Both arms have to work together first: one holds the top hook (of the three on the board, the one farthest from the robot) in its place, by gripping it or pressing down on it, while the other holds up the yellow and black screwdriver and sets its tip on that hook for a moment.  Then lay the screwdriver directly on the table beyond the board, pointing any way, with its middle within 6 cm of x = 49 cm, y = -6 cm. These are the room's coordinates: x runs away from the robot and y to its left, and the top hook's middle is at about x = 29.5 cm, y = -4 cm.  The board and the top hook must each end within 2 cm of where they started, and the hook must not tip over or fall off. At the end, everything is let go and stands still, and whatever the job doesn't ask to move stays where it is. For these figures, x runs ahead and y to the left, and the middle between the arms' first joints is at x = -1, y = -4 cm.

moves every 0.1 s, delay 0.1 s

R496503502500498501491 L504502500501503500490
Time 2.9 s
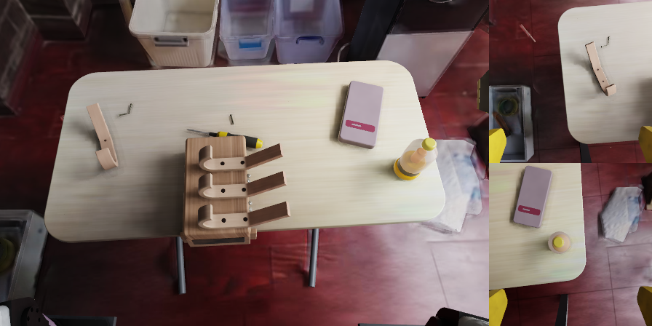C562 R589587318503589545600499495094 L408581320504588548600496498094

R491505504501496501491 L508505500501505500490
R480512510501491502485 L518510500503511500485
R469515514502486504490 L527511500506516499490
R462517518504482505485 L534510500508521498485
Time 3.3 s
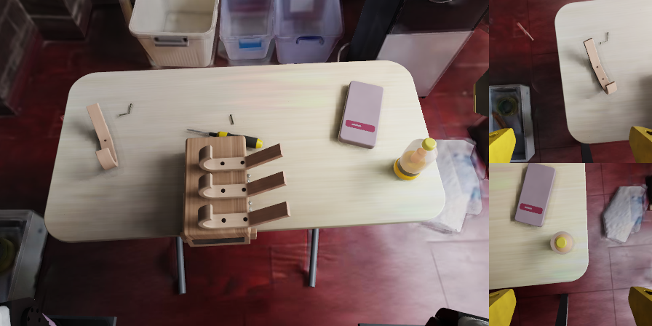C562 R585592320499590544600500501077 L411586319507588546600496492076

R461516520505481506490 L536509502510522498490
R466511518505483505494 L530505505509519498494
R466510519506483505490 L531506505509520497490
R464513521505482506490 L532506505510520496490
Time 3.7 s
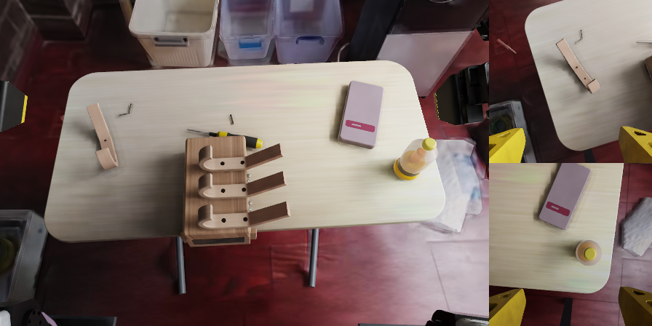C562 R575597325488589545598504517063 L419591319517586548596496473062

R466515518503483505494 L530506503509519496494
R464517519503482506490 L533505503509520496489
R462516520503481506490 L534505504509521496490
R466513517503483506495 L531505503508519496495
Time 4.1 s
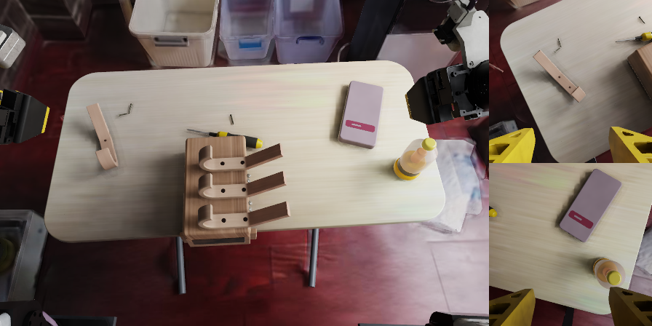C562 R565603330477587543594508533048 L427596319528583548590496456048

R464515518503482506495 L532506502508519495492
R462516517503481506495 L533506502509520494492
R465514515502482506500 L531504501508519495495
R463516516502481506500 L533504501508520494500
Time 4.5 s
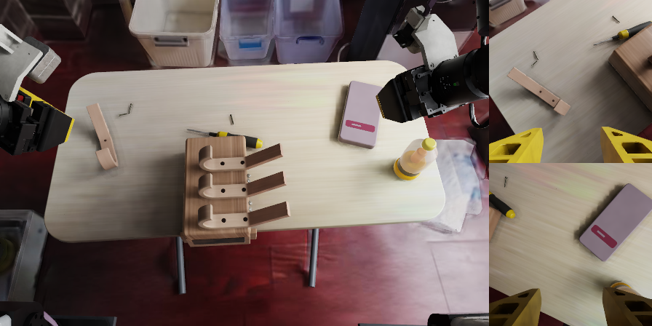C562 R555609336467586539587512548044 L435602319539581545580495441040

R462516516502481507500 L535504502509521494500
R465513514502482507500 L532506501507519494500
R463515514501481507500 L533508501506520493500
R461514515501480507500 L534508502506521493500
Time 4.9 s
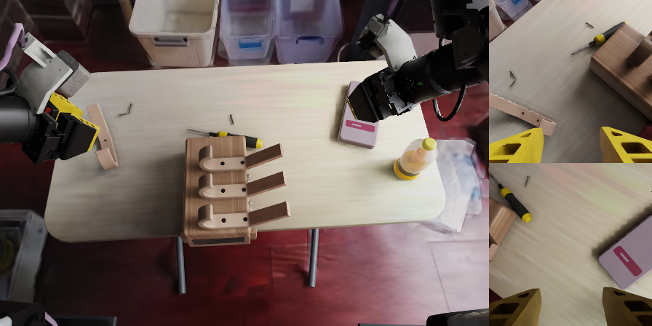C562 R546616340458585532578516560044 L442605320549577542569496428040

R464510513502482507500 L531508502505520493500
R461508514503481507500 L534510500505521493500
R460507514504480508500 L535510500505522492500
R464505514504482507500 L532508499505520492500
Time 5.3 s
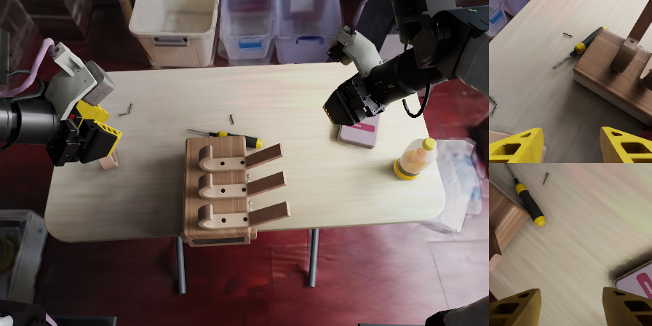C562 R536623344450583523567520572044 L450610320559573534555495416040

R462510512502481508500 L533509499504520492500
R461512509502480508500 L535509499505521491500
R464509508502482508500 L532508498504520492500
R463511505501481508500 L532509497503520492500
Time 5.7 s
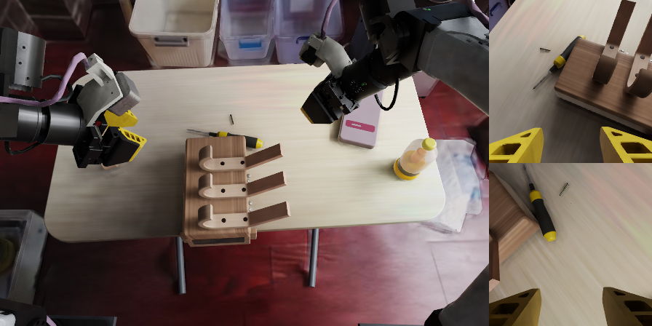C562 R525630348443581514553523582044 L458616321567570524539495408040

R465510504501482507500 L531507497503520492500
R466510505501482507500 L531507496502519491500
R474506500500487506500 L523502496502515492500
R478505498499488506500 L520499497502513493500
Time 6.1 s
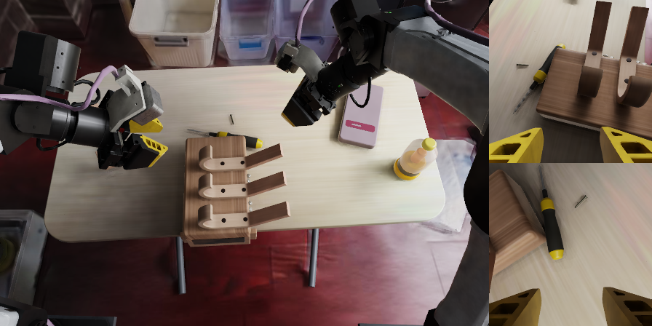C562 R517635350439579507540524588044 L465621322573567514524494403040

R480503497499489506500 L519497497502512493500
R479503498499490505500 L520499497502512493500
R480504496498490505500 L518497498502511493500
R482503495498491504500 L516494499502510493500
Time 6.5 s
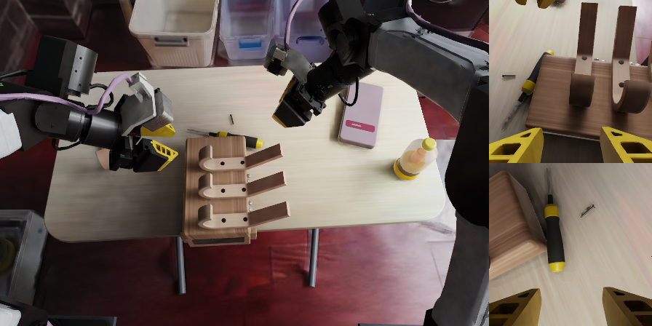C562 R513638351437578503533523591044 L468624321576565508515494401040

R485501495498492504500 L515492499501509494500
R486501494497493504500 L515492499501508494500
R486502494497493504500 L514492499501508494500
R486502494497493504500 L514494498501508494500
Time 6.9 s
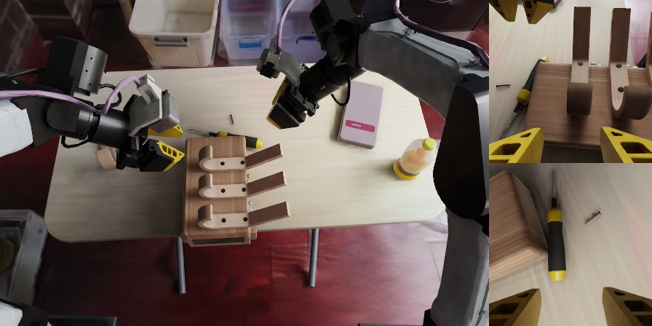C562 R510639352436577501529523593044 L470625321577564504510495401040

R488501493496494504500 L512493499500507495500
R490499493496495503500 L510491499500506495500
R492497493497496503500 L508490499500504495500
R492497493497497503500 L507490497500504495500
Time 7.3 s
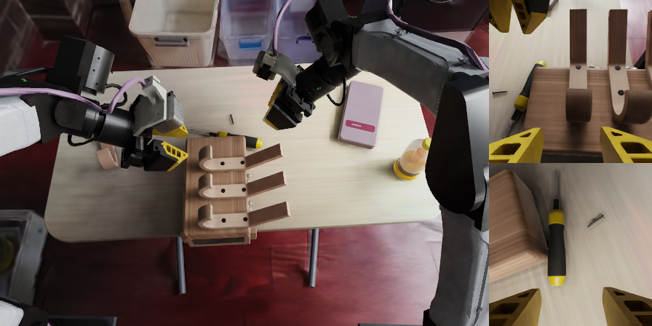C562 R509640352436577499526523594044 L472625322578563502507496400040

R492497492497497503500 L506491497499503496500
R492497492496497503500 L506492497499503496500
R493497493496497503500 L506492497499503496500
R493497493497497503500 L506492497499503496500
R493497493497497503500 L506492497499503496500
R493497493497497503500 L506492497499503496500
R493497493497497503500 L505492497499503497500
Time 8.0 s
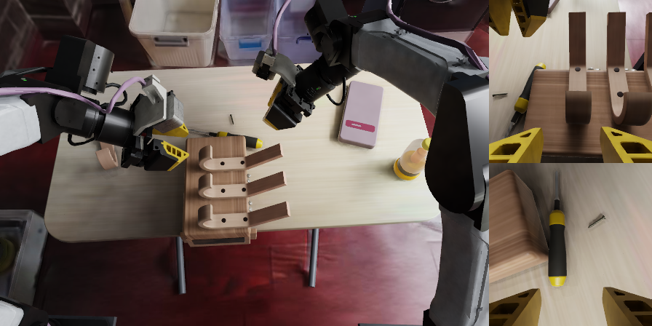C562 R509640352436576499526523594044 L472624322579562502506495400040

R493497493497497503500 L504495498499502498500
R493498493497498503500 L502498498
R493498493497498503500 L500501497
R494498494497498502500 L500501498
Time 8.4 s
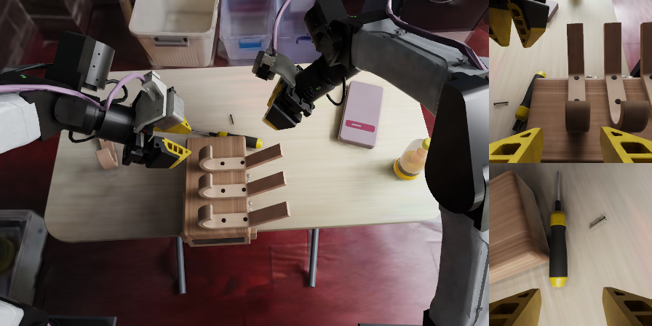C562 R508640351435576498525524594044 L473623322580560501504496400040

R495498494497498502500 L500501498
R495499495497498502500 L500501498
R496498495497498502500 L500501498
R496499495497498502500 L500501498
R496499496497498502500 L500501498
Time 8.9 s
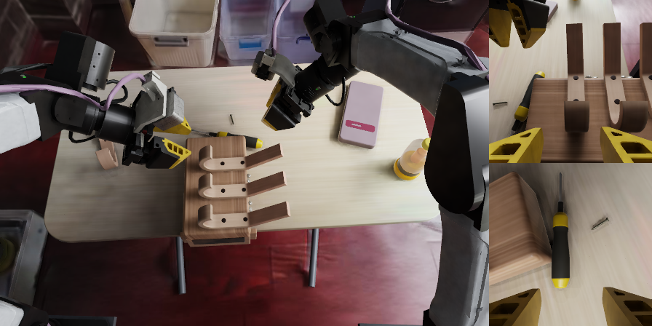C562 R508640351435576498525524594044 L473623322580560500504495400040

R496499496498499501500
R496499496498499501500
R496499496498499501500
R496499496498499501500
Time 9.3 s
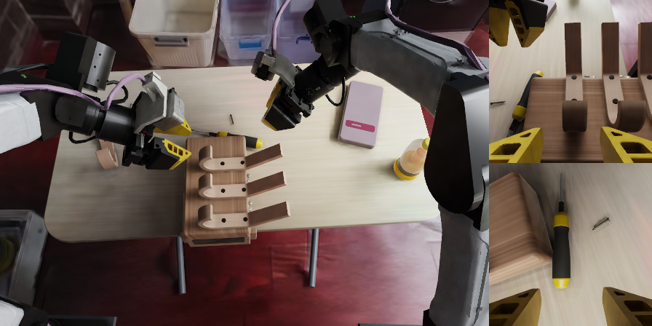C562 R508640351435576497524524594044 L473623321580560500504495400040

R496498496
R496499496498499501500
R496499496
R496499496
R496499496
R494505494 L503505500
R493511492499499501500 L507510499
R491522489501500501500 L511516499
R491529487 L511521500
R491526490503501500500 L509523500
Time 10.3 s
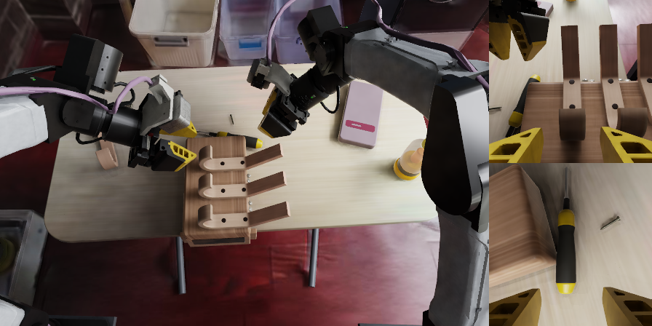C562 R506647346435576494523527594044 L477625320580559498501495400040

R493511499506502501500 L505518502500498501500
R493506504507502501495 L503514503
R495504505506502500495 L501513504502498501500
R495503505505502500500 L500515502
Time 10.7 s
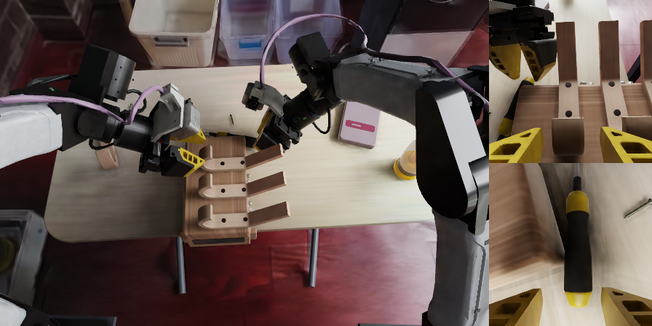C562 R503653344435576495523526594040 L479628321581559498501495400040

R496504503504502500500 L500515501500497502500
R497506501503502499500 L499514501500497502500
R500505500502502499500 L499511502500497502500
R499505501 L498513502500497502500
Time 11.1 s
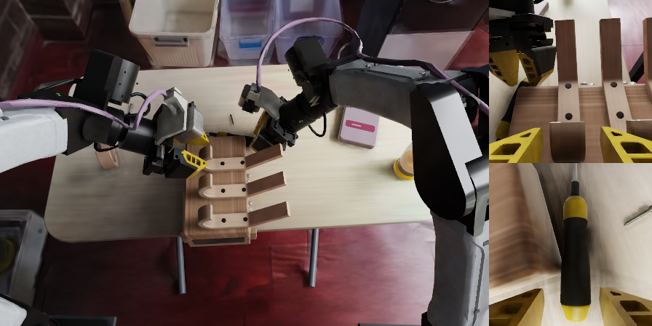C562 R502654344434575497522523595040 L480630321581558498501495400040

R499507501 L499514502500497502500
R498509500 L499516501500498503500
R499509499 L499514501500498503500
R501508499 L498512501500497503500
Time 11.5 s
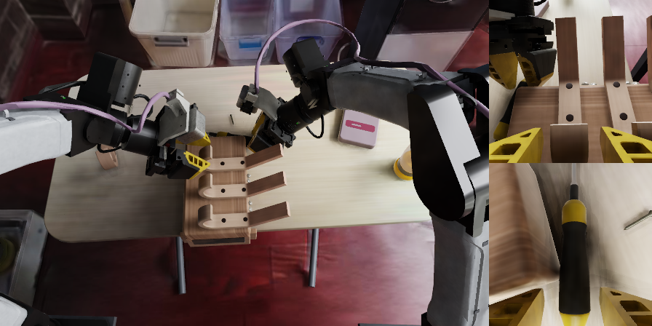C562 R500655345434575498522522595040 L481632321581558497500494400040

R502507500 L497510501501497503500
R502507500 L496509501500497503500
R503507499 L496509501500497503500
R503507499 L496509501500497502500
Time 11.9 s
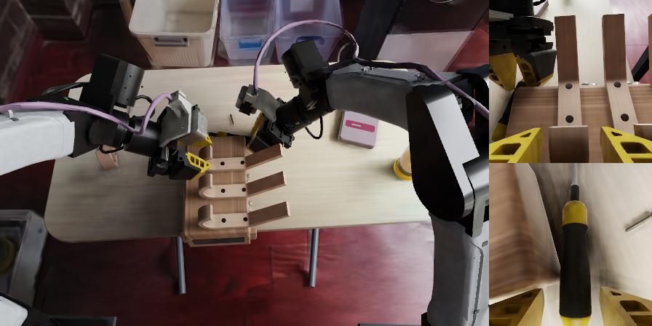C562 R500655345434575499523522595040 L481632321581558497500495400040

R502507499 L496509501500497502500
R502507499 L495509501500497503500
R502507499 L495509501500497503500
R502507499 L495509501500497503500
R502507499 L495508501500497503500
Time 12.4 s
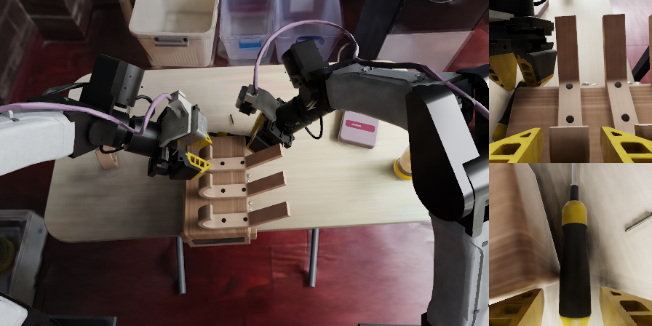C562 R500655345434575499523522595040 L481632321581558498501495400040

R502507499 L495508501500497503500
R502505499 L496509501500497503500
R502503499 L495509501500497503500
R501502499 L495509501500497503500
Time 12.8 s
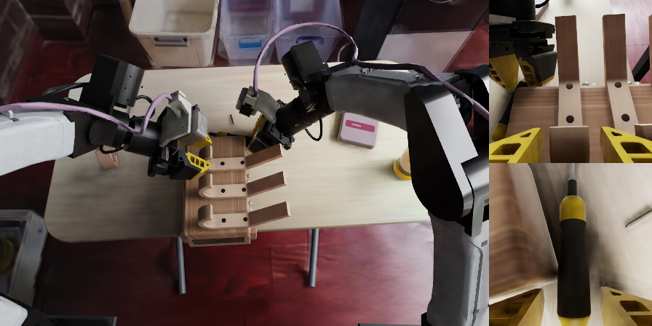C562 R501656345434575499524522595040 L481632321581558498501495400040

R501502499 L496508501500497503500
L495508501500497503500
L495508501500497503500
L496508501500497503500
R501501500500500500461 L498505501500498501500
R501500500500500500461 L500502501500499500500
R501500500500500500480 L500502501500499500488
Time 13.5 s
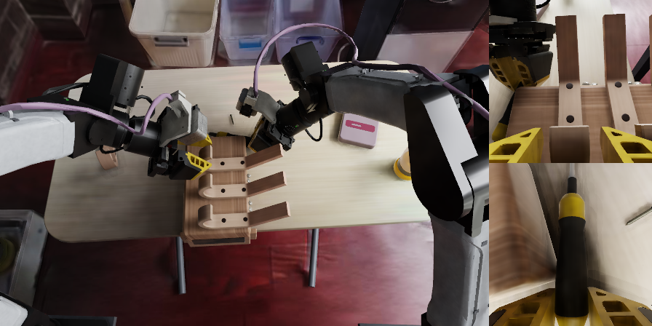C562 R501656345435576499524522595021 L481632321581558498501495400040

R500500500500500500480 L500502501500499500488
R501500500500500500480 L500502501500498500493
L499502501
L499502501
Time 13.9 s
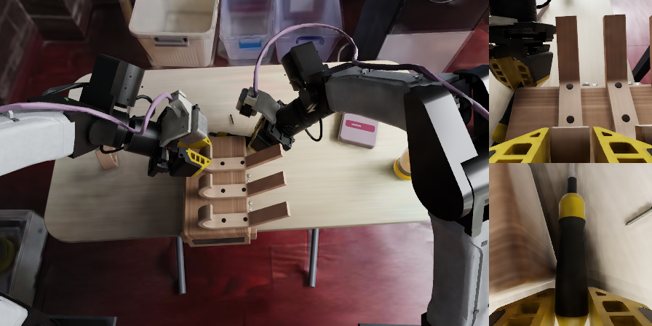C562 R501656345435576499524522595021 L481632321582558498501495400028

L499503501
L499503500500499500487
L499503500500499500487
L498504500500499500492
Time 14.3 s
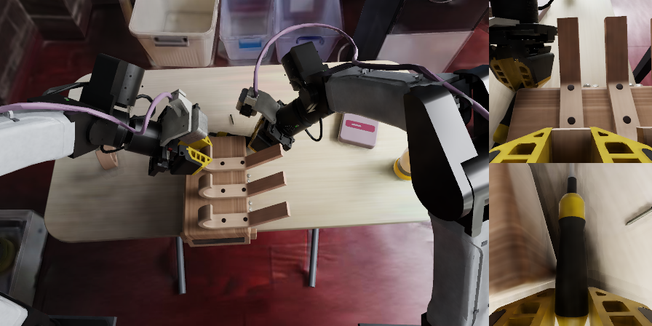C562 R501656345435576499524522595021 L481632321582558498501495400024

L498503500500499500492
L499504500500499500492
R502493501499500499490 L498504500
R504487501499501498490 L498503500
R508473504499501495490 L498504500
R512459507499502493490 L498504500
R512456508500501494490 L498504500
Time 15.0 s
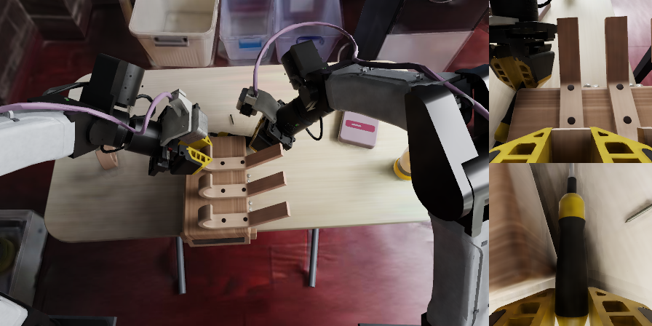C562 R502655344438579497526524594021 L481632321582558498501495400024

R513449505502501494490 L498504500
R516444502502501493490 L498504500
R518439501502502492490 L498503499
R519435495503503490490 L498503499
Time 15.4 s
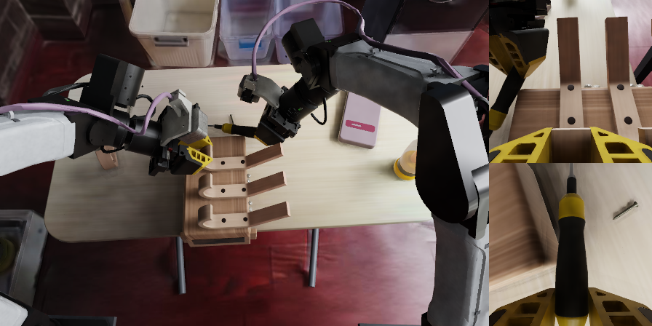C562 R505645346444583497529523593021 L481632321582557499501496400024

R521437487502504487490 L498503499
R522442480501504486490 L498503499
R521448474501506484490 L498503498
R519453466501506483490 L498503499
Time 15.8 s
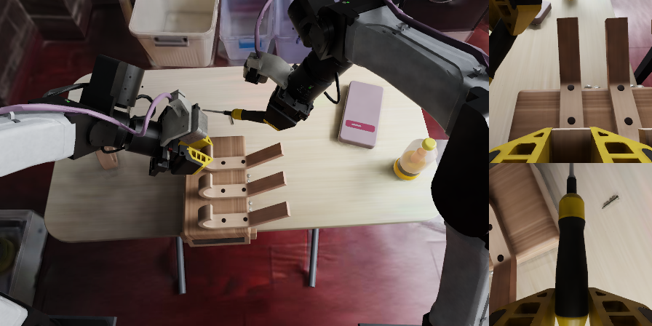C562 R511632343456590500535517592021 L481632321582557499501496400024

R516459465500505484490 L498503499
R517461463501506484490 L498503499
R519463463501507483490 L498503498
R518465466502507484490 L498503499
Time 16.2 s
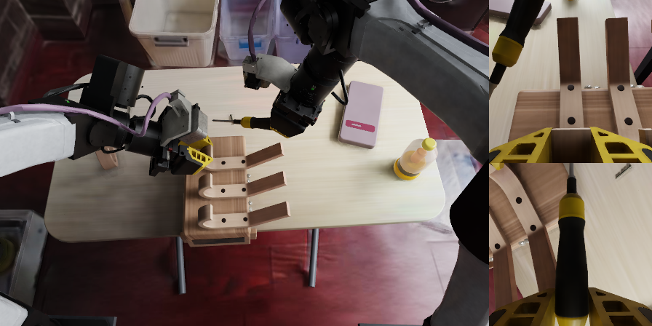C562 R515624333471596500541512590021 L481632321582557499501496400024

R515467464501507484490 L498503498
R512471467501507485490 L498503498
R510474471501507487490 L498503498
R507475475502506489490 L498503499
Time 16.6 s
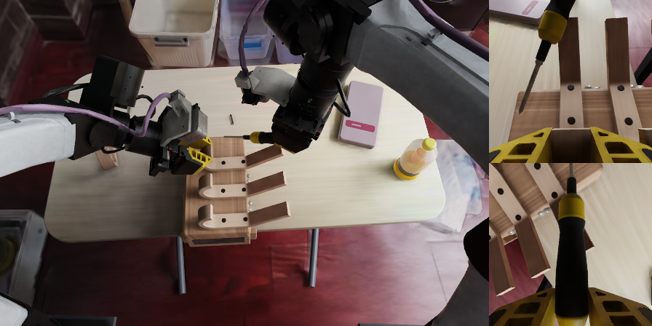C562 R517620322487599499546507589021 L481632321582557499501496400024

R506476479503506492490 L498503499
R504477482503505493490 L498503499
R504478485503505495490 L498503498
R503479487503504496490 L498503498
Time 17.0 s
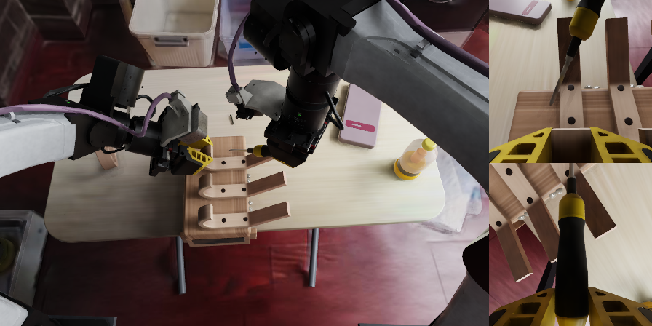C562 R517619317496600498549504587021 L481632321582557499501496400024

R504481491503503498490 L498503498
R503481492503503498490 L498503498
R502482492503502498490 L498503498
R500482490503502498490 L498503498
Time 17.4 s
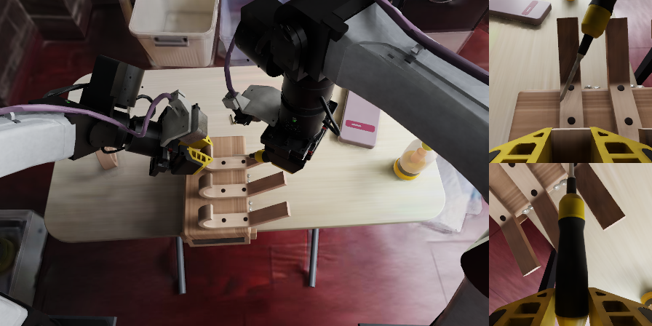C562 R517618315500600497552502586021 L481632321583556499501496400024

R500483491503502499490 L498503498
R501484493503502499490 L498503498
R503484497503501500490 L498503499
R503484498503501501490 L499503499
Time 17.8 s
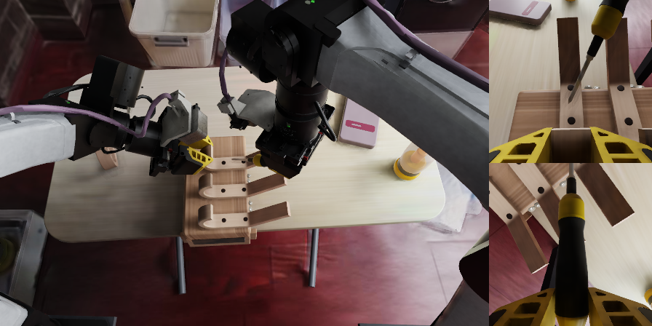C562 R516618312502600497553502585021 L481632321583556499501496400024

R503484498503501501490 L499502499
R502484498503501501490 L499502499
R503484498503500501490 L498502500
R502484499503500501490 L498502500
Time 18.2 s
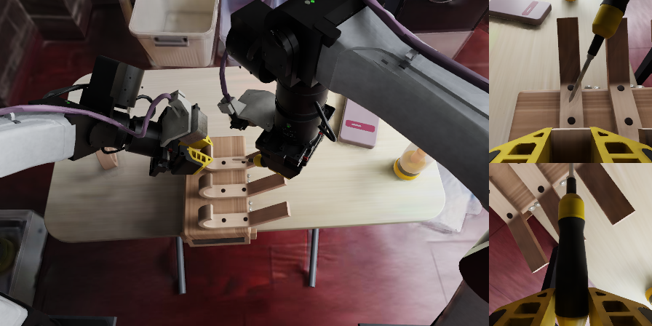C562 R516618312502600497553502585021 L481632321583556499501496400024

R502485499503500501490 L498502500
R502485499503500501490 L499502499
R502486498503500501490 L499502499
R502486498503500501490 L499502499
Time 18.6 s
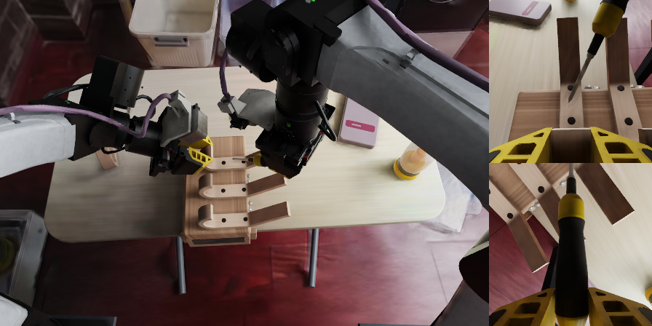C562 R516617312502600497553502585021 L481632321583556499501496400024

R502486498503500501490 L498502500
R502486498503500501490 L498502500
R503486498503500501490 L498502500
R502486499503500501490 L499502499
R502488499503500501490 L499502499
R501490499 L499502499
R501492498 L498502499
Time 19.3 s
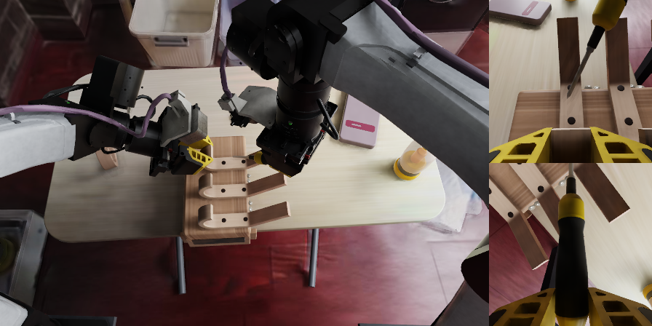C562 R516616312502600498553501585021 L481632321583556499501496400024

R501492498 L498502500
R501492499 L498502500
R502492499 L499502499
R501492499 L499502499
R501492499 L499502499
R502492499 L499502499
R501492499 L498502499
R501492499 L498502500
R501492499 L498502500
R501492499 L499502499
R504499498 L499502499
R505504497 L499502499
R505509496 L499502500
R503514499 L499502500
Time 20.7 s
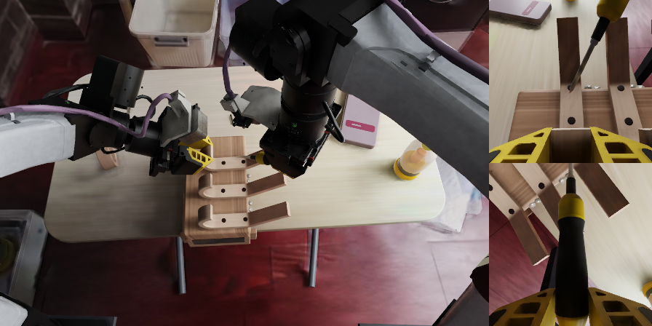C562 R518615311501600499553500585021 L481632321583556499501496400024

R501516502 L498502500
R500515503 L498502500
R500513503 L499502500
R500511503 L499502499
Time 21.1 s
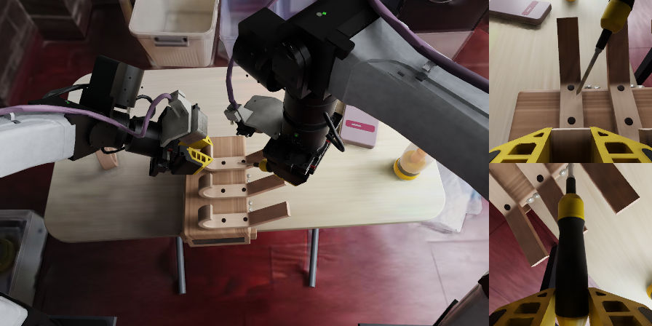C562 R518619310502600499553500585021 L481632321583556499501496400024

R500512503 L499502499
R500511503 L499502499
R500510503 L499502500
R501509502 L499502500
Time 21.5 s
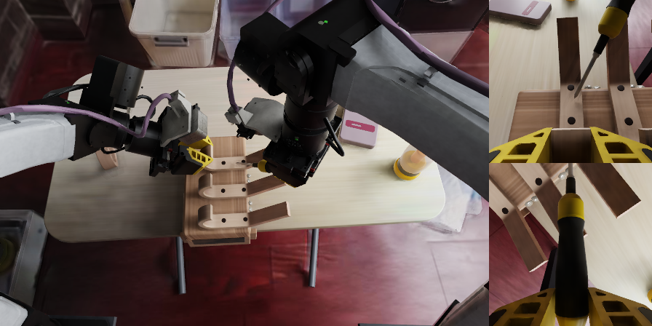C562 R518620311501600500553499585021 L481632321583556499501496400024

R501508502 L498502500
R502508501 L499502500
R502508501 L499502500
R502508501 L499502499
R502508501 L499502500
R502508501 L499502500
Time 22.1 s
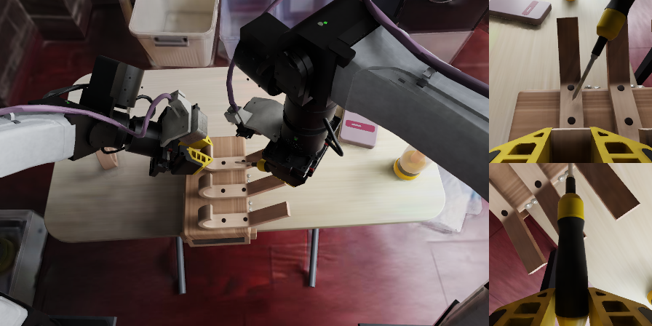C562 R518620311500600501553499585021 L481632321583556499501496400024

R502507500 L498502500
R502506500 L499502500
R502504499 L499502499
R502504499 L499502499
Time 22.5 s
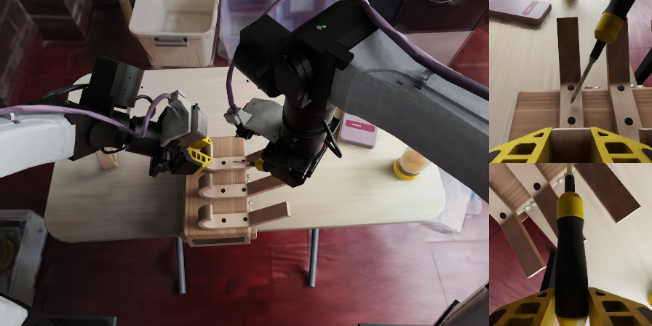C562 R518621311500600501553499585021 L481632321583556499501496400024

R502504499 L499502500
R502504499 L498502500
R502504499 L498502500
R502503499 L499502500
R502503499 L499502499
R502503498 L499502499
R502503498 L499502499
R502503498 L499502499
R502503498 L499502499
R502498499500500501490 L498502500
R502493500501500504490 L498502500
R501483506505500509490 L499502500
R500473512508500515490 L499502499
R497477527511501518490 L499502499499500502516
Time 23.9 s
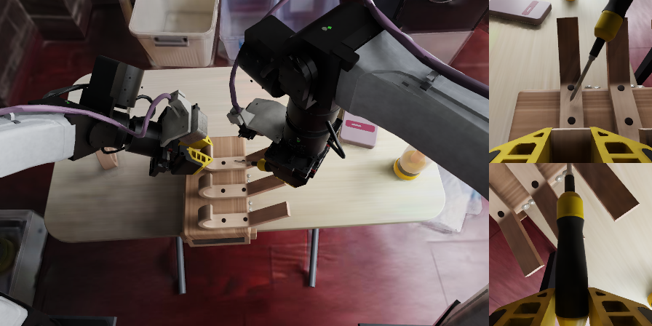C562 R519620312497600503554499584021 L481632321583556499501496400024

R492484539513500520490 L499502499499500502516
R488495548512500519490 L500500500500500501512
R487498537509499515490 L504493504503501497500
R484499539509499514490 L505491504504502496500
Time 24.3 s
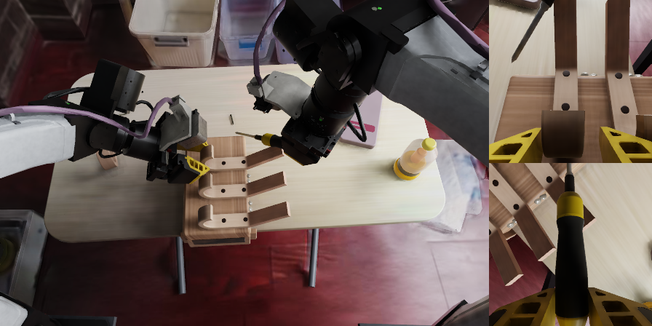C562 R521617322484598512557499582021 L480635320579561498504492400039

R484503542509499515490 L506490504504502495500
R484506550510499516490 L506490504504502495500
R487504543509500514490 L506490504504502495500
R485502545511499514490 L507489504504503495500
